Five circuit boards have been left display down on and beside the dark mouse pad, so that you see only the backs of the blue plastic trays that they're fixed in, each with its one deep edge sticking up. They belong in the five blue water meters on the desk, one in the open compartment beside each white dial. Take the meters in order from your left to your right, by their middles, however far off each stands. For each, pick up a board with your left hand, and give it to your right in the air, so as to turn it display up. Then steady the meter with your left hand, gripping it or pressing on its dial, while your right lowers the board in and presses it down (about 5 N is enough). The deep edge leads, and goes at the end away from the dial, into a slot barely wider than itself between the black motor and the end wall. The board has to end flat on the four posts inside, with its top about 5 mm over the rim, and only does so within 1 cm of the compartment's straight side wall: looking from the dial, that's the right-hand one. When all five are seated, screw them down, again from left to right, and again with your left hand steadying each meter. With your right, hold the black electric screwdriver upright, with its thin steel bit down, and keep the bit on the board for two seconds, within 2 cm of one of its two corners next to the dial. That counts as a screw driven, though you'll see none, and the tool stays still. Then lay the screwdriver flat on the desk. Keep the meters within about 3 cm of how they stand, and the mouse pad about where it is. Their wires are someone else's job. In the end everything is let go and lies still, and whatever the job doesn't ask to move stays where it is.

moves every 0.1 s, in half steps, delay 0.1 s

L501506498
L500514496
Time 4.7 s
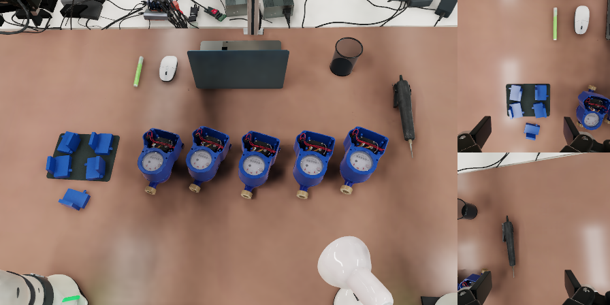C565 R661625397499599511599503484086e638577274 L373634396503600500600497493087e368573277

L502550483
L506582471
L507626452
L511654431504500502500
L513668414
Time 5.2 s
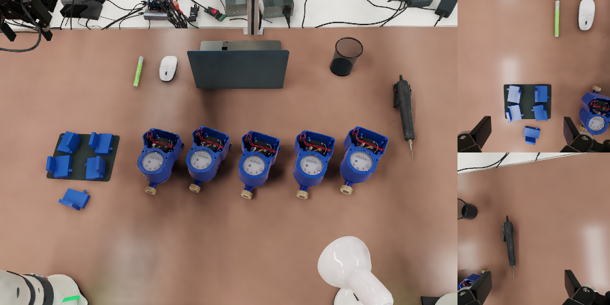C565 R661625397499599511599503484086e638577274 L374648394503600498600496493087e368573276

L514672405
L514670404504500505485
L514668405504500505485
L513668412504500505465
L511668420506500505479
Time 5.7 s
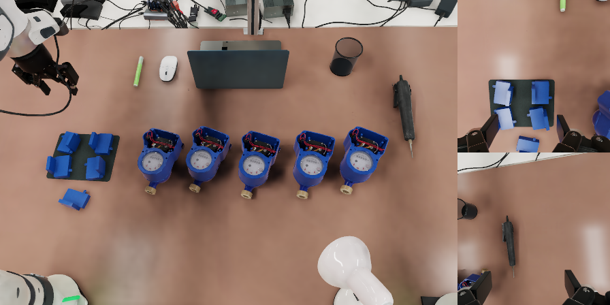C565 R661625397499599511599503484086e638577274 L376684381503600498600497493072e368572272

L508648438506500505465
L507632456504500505480
L506590480503500504485
L505554496
L504524505
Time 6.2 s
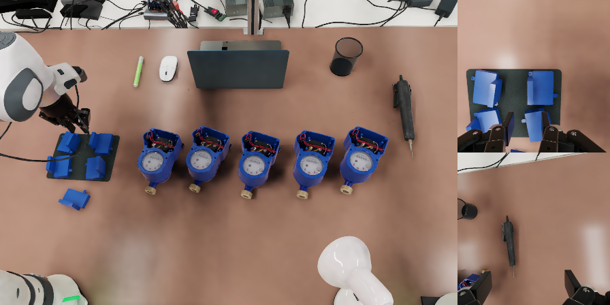C565 R661625397499599511599503484086e638577274 L377711370502600499600498494036e369573276

L505504507
L505496507
L505494507
L505494507
L505494507
L504496505
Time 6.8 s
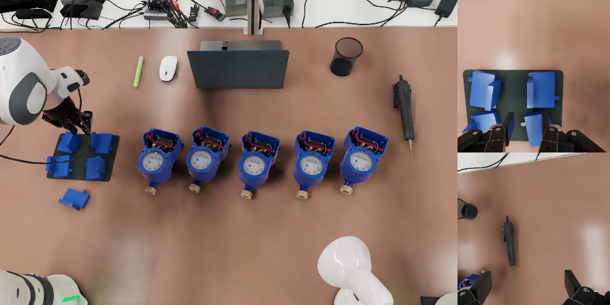C565 R661625397499599511599503484086e638577274 L377712370502600500600498494036e369574278

L503496504
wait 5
L498502499
L498508499
L499528502
L497550505
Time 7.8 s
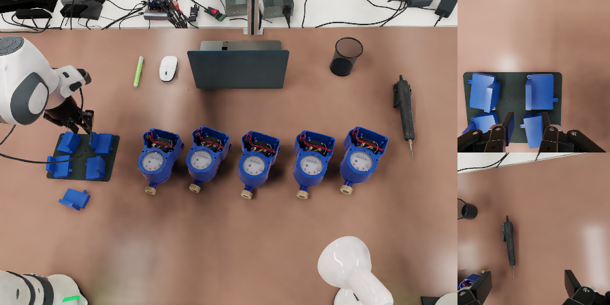C565 R661625397499599511599503484086e638577274 L378712371501600501600499493036e370574279

L496582507
L496608507
L496610507
L495602509
L495572509497498501494
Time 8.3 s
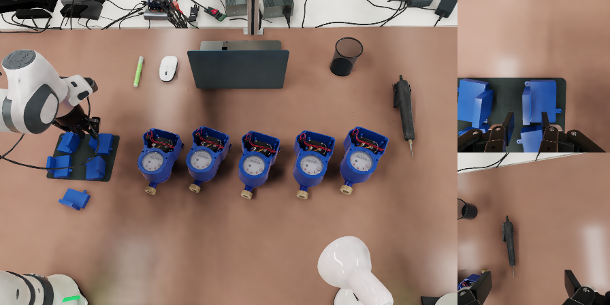C565 R661625397499599511599503484086e638577274 L378724372501600501600499493036e370577286

L494544511497498501494
R491502500501502503495 L494522511499498502486
R480504499500502504495 L494512508500500500492
R439514495501508514492 L495510506500500500485
R399524490502516522500 L494510503500500500493
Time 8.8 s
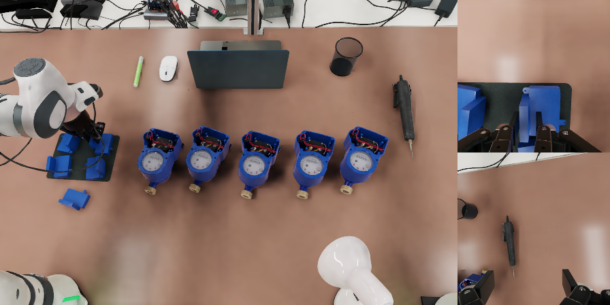C565 R659625397497599511599505484081e637577273 L378731373501600501600499494022e371580293

R355536483502524530493 L495512502500500500487
R326542474501528537500 L495512502500500500494
R311542464499530540500 L495512502498500499489
R308542458498532542500 L496512500498500499493
R310542457498532542500 L496504500498500499490
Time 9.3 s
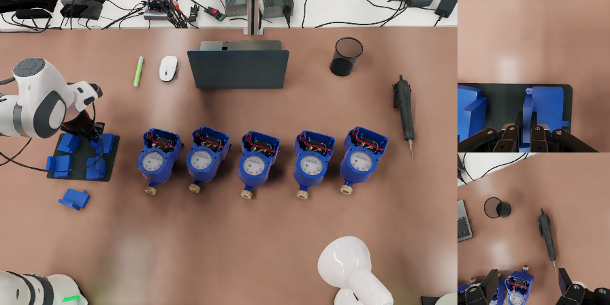C565 R631633397478597512593525472074e634576270 L378731373501600501600499494011e371580293

R313544456496532543500 L496494500498500499490
R316544455494532542500 L496462500498500499490
R318544459491532543500 L496430500
R319544461489532542500 L503384499499498497490
R321542462487530543500 L509346496500496496490
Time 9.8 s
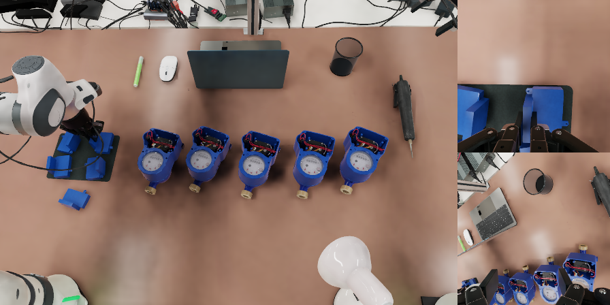C565 R590642393451586515574549454074e630574263 L377727375501600500600499494011e370579289

R321542462487528543500 L541322490501484480490
R322540465485528542500 L574316485502470467490
R323542468483528541500 L619340479499456445490
R323542472480526542500 L651366480497448433490
R322546478478524542500 L669396480490442425490
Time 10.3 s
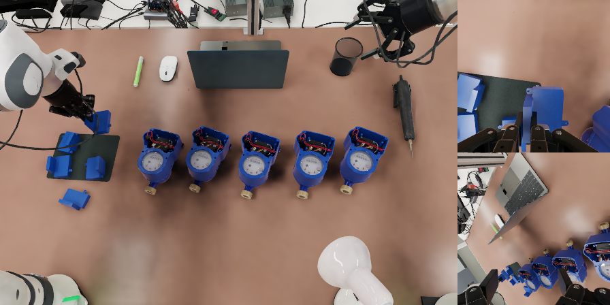C565 R557649387433572516552562441074e626574263 L387702376518598503598482513011e369573276

R321548483478522542500 L674416483483442421490
R320550489476520542500 L675424486477444420490
R319550491476518542500 L676424488471446417490
R316546494478514542500 L677420494465450416490
R312540501479514545500 L677420498461452416490
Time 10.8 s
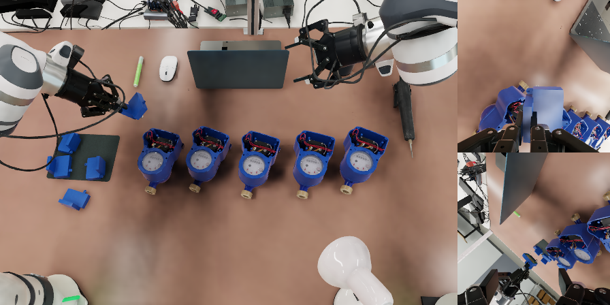C565 R518660380416551516523561424074e618579273 L422687375566574509559441555011e371572272

R311538507479512545500 L675424502454458415490
R309538510477510544500 L675426506452464416490
R329536516480508539500 L658432509454472424490
R348532519481508535500 L640438513457480432490
R394520526489508526500 L599450514470488450490
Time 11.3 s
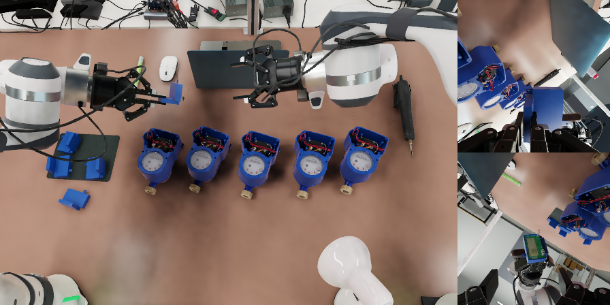C565 R484668376406530513505552415074e610588288 L451678374592537512512444582011e373574278

R431508527493508517500 L568456513482492466490
R465496527500506509500 L538462513492496477490
R484486521502506505500 L525462509497496485490
R490484515503504504500 L520462506499498488490
R493486510 L518462505501498489490
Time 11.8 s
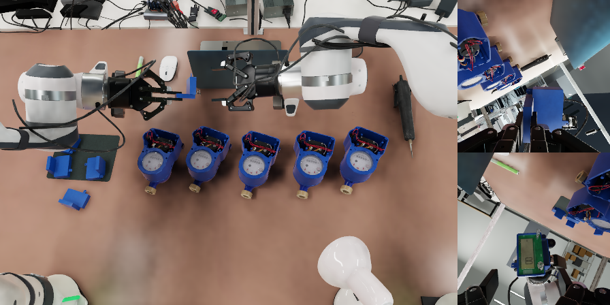C565 R477670378404524514500549413074e606595295 L457677375595528512504450587011e375576283

R494490508 L518462505501498489490
R494490508 L516464504501498489490
R495492506 L515470501502500492490
R495496504 L510480498
R496500503 L504486497
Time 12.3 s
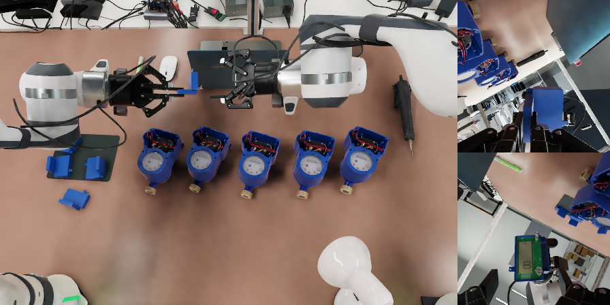C565 R476669379404523515499550413074e606596295 L459673376596524512502450587011e375576283

L499492497
L496496498
L495496497
L495496497
L495496497
L495498497
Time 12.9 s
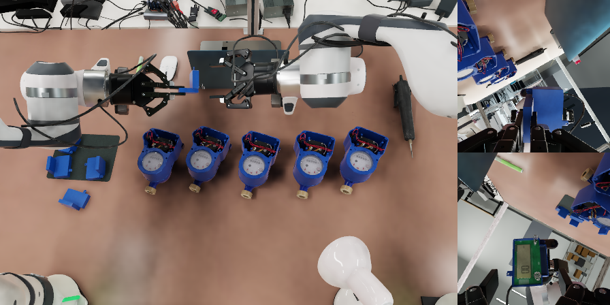C565 R476669379404523515498550413074e605596295 L460672376596524512501450586011e375576283

L495500497
L496502495
L497504496
L498502495
hold
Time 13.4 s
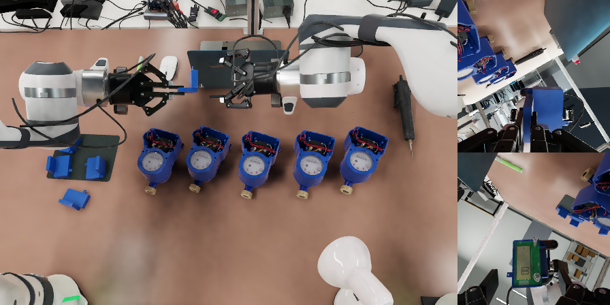C565 R476669379404523515498550413074e605596295 L459672376596524512501450586011e375576282

hold
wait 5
R496500500
R493502501
R475510505501502498500
R459516510504502497500
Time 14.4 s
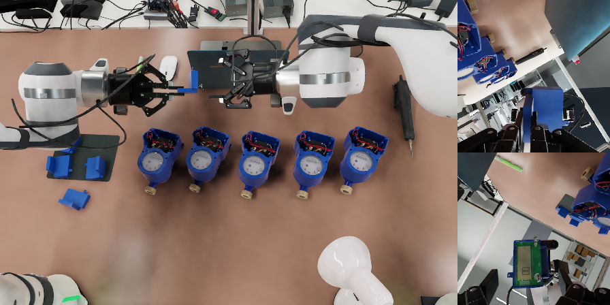C565 R475669379404523515498550413074e604597296 L459672375596524512501450586011e375575282

R447520511
R443522513504502497500
R459520514
R476514516
R490508515
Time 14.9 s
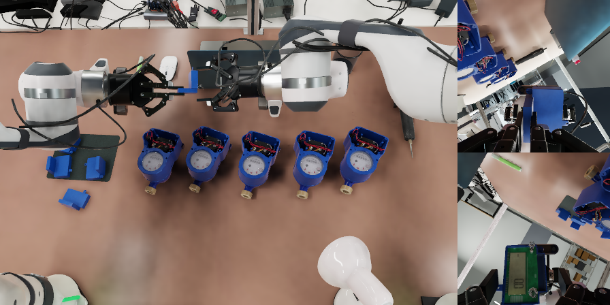C565 R467672379404525516499551414074e600600297 L459672376596524512501450586011e375575282

R500502513
R502500510
R502500505
R500500504
hold
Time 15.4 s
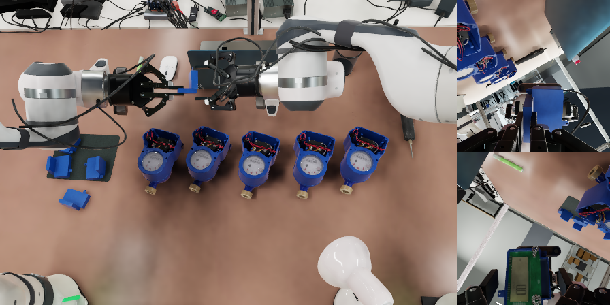C565 R466672380404524517498551414074e599602298 L459672376596524512501450586011e375575282

R501502503500500500460
R500502500500500500460
R500502500500500500460
R498502499500500500460
R500502500500500500460
